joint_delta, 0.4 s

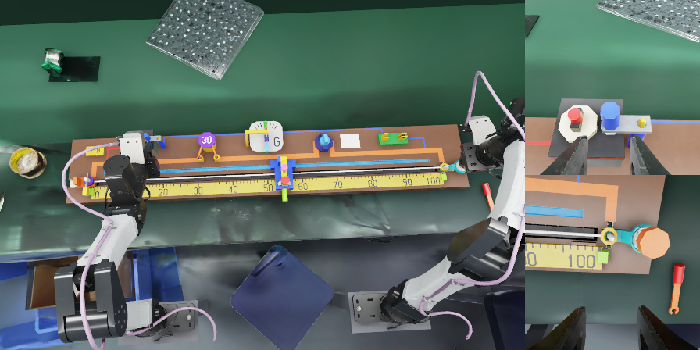R joints -30 112 105 -76 0 -35, 345 -510 176, 10 -7 -99, 7 -99 7, 32. L joints 4 93 41 23 4 2, 443 327 136, 88 -1 -48, -1 -100 0, 25. Camera 81 24 1084, 27 -1 -96, -5 -100 0

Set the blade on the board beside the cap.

R416562550488478395501
